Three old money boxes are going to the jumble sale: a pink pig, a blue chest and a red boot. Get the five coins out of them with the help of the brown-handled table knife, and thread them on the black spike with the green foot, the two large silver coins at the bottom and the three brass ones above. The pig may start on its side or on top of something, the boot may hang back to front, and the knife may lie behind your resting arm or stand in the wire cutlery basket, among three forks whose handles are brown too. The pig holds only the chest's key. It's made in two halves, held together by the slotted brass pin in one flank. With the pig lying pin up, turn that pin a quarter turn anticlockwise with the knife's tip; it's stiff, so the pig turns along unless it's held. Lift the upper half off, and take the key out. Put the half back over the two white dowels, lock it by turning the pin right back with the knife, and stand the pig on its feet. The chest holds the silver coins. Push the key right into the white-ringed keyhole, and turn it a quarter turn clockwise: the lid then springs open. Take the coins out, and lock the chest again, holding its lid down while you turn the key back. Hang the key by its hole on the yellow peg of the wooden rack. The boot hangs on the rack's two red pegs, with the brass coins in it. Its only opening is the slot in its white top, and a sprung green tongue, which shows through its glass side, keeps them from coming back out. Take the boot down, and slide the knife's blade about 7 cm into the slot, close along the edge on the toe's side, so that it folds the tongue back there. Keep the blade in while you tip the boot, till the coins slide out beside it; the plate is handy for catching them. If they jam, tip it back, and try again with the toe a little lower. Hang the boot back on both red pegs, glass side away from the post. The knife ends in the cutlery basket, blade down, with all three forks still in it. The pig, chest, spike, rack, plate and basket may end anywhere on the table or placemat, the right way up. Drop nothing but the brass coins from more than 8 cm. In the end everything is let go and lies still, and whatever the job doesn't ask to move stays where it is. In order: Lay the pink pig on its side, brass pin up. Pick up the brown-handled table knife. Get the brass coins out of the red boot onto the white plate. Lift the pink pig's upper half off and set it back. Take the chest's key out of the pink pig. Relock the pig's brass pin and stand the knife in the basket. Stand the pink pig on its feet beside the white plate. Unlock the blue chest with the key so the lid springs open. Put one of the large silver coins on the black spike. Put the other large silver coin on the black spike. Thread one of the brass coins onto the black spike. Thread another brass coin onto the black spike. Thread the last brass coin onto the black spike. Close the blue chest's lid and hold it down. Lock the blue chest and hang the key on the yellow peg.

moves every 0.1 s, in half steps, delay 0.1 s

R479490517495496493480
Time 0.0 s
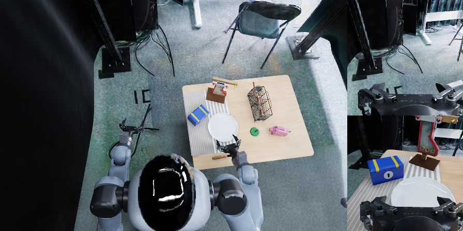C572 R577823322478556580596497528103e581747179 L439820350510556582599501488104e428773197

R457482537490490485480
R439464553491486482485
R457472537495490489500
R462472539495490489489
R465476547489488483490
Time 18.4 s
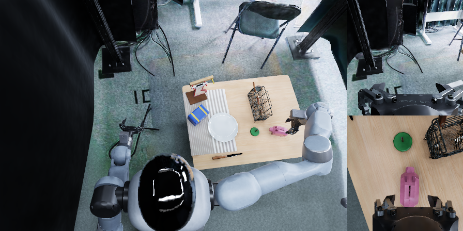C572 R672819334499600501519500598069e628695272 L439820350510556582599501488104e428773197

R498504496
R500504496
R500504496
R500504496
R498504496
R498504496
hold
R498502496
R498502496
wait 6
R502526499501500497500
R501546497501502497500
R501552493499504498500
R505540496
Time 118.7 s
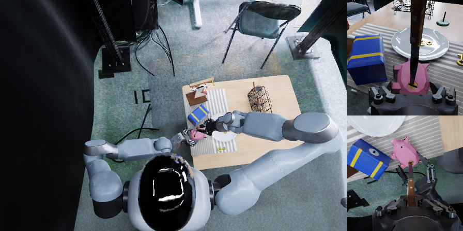C572 R533798325452587514471499404018e612660285 L537840328568564537548499412080e402762284

R497498497500538500490
R497498497501538502490
R497498497501538502490
R495498498500538500490
R495498498500538500490
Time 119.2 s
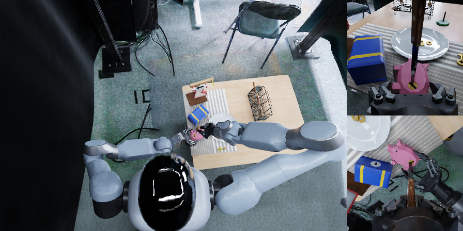C572 R533798325459587528442500418018e617664280 L537840328568564537548499412080e402762284

R495498498501538502490e519534492
R497498497501538502490e514536498
R495498498501538502490
R495498498501538502490
R496498500501536502490
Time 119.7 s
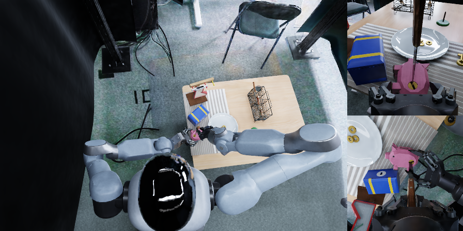C572 R533798325472587541417500444018e619672282 L537840328568564537548499412080e402762284

R495498498500536500490
R494498500500538500490
R493498499500538500490
R494498500501536502490e478536546
R494498500501520502490e490526523
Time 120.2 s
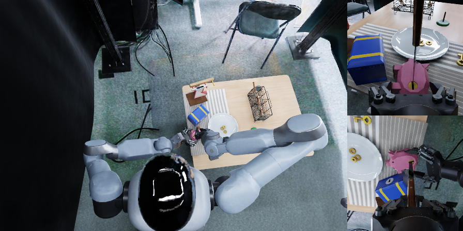C572 R534798326488587548403500476018e615678292 L537840328568564537548499412080e402762284

R494498500
R496498500
R496498500
R496498500
R496498500
R497498499
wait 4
R497494499500484500490
R497488499500468500490
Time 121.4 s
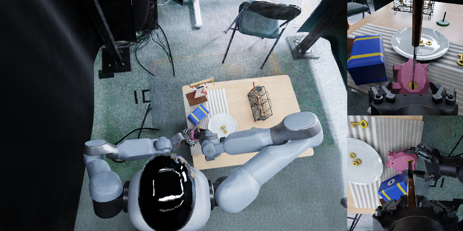C572 R533798325490587548402500480018e615680293 L537840328568564537548499412080e402762284

R501474502500476500490
R508466503502490499490
R511462521498496496490
R517462541496500491490
R538476577500528485490
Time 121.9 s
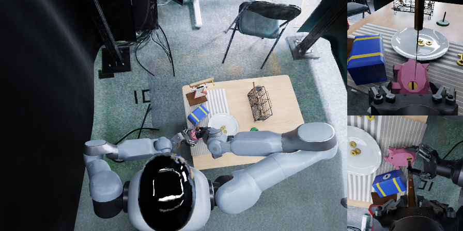C572 R533790328484588545406500465018e618675286 L537840328568564537548499412080e402762284

R558498591501554482490e451502576
R579504593505564481490e459518569 L499502498498500501521
R596502593507564480490 L499502498498500501521
R609494588510562481490 L499500498500500500518
R617486586511562480490 L505492502502500499506
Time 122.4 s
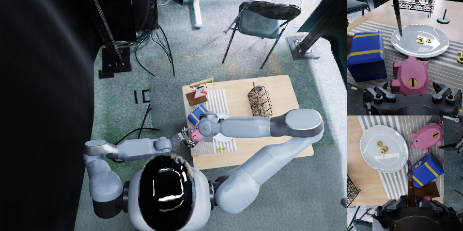C572 R551789347519586547402515512018e610674297 L537841328567565536548499412096e401762284

R621480580514564481490 L505492502
R619474581518564482490 L506490504
R619468575521562483490 L484466492
R616464574521562483490 L461446477
R618460569524564486490e459486532 L450432473
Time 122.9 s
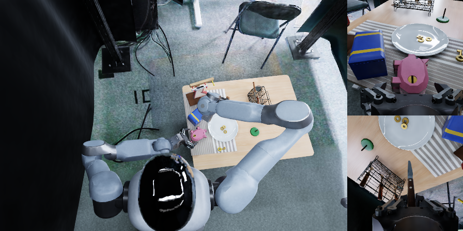C572 R579782366556574539426522564018e603674304 L533839326566566536548500412099e398760283

R618458569527562487490e456482531 L458426472
R628454567528560489490 L453422469
R631456563529558491490 L448418467
R635462556527554493490 L443416465
R631464553526550496490e484508515 L445414464
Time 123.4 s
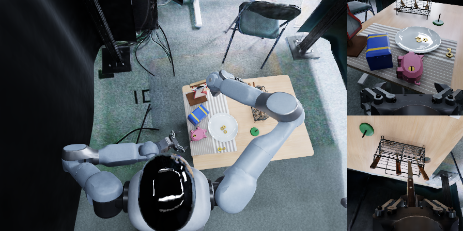C572 R612771384578560518474505596018e596674310 L515823317566566536549500413099e381749276

R585478528514532498490e487500510 L472440479
R535486512506512498490 L501468493
L510484503
L508488503
L506488504
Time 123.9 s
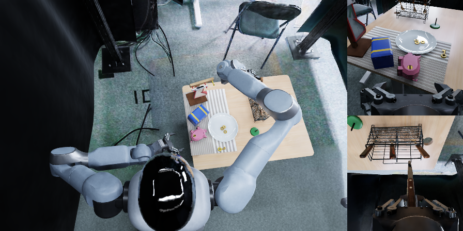C572 R622768388580559511487498599018e595675311 L511818314566565536548499412099e374743272

L506488504
L506488504
L506488504
L506488504
L506490504
L504494505
L503496503
L503496501
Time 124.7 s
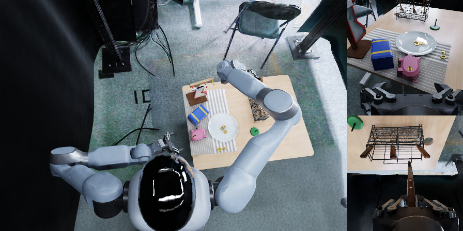C572 R622768388580559511488498599018e595675311 L511816314567565536548499412099e374743272

L503496501
L503496503
L502496504
L502498504e499504492
Le499504492
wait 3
R506530500
R511560500
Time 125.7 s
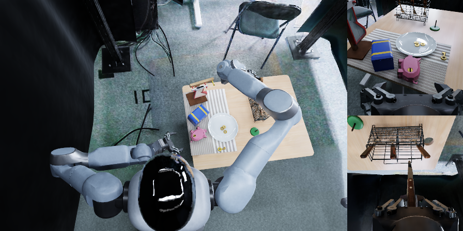C572 R622769388580559511488498599018e595676311 L512816314567564537548500412099e374744271

R511566495502500499490
R511562500
R514566503e487534516
R515558500e484528515
R520552503
